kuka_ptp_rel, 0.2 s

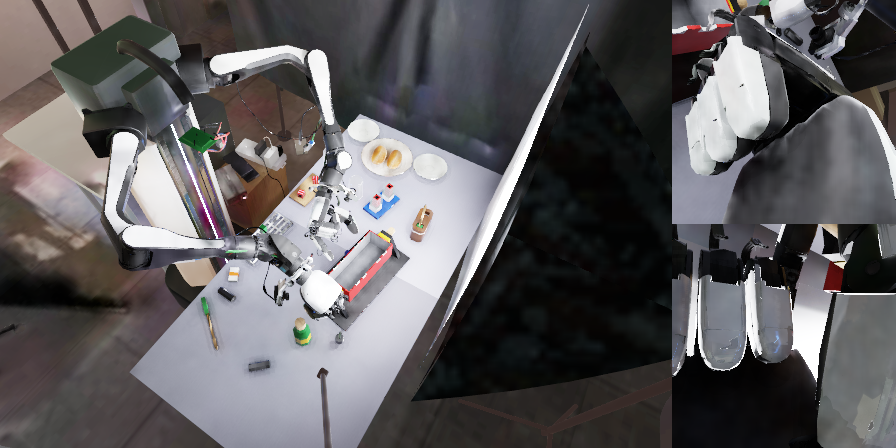R joints -22 -74 71 98 43 -143, 536 -154 74, 11 46 -88, -98 18 -3, 18, tips 34 91 71, 35 46 75, 22 74 4, 40 70 -7, 51 71 -24. L joints 35 -71 75 65 -42 84, 493 24 101, 47 -10 -88, -17 -99 2, 92, tips 28 -127 86, 30 -8 90, 20 -70 21, 33 -71 6, 48 -69 -7. Camera 799 -554 1161, -28 49 -83, 87 50 0

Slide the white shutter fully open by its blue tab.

R: GRIP(0.0)
L: PTP_REL {A1 0.84, A2 -0.54, A3 0.48, A4 -0.36, A5 -0.47, A6 2.57}
L: GRIP(98.4)
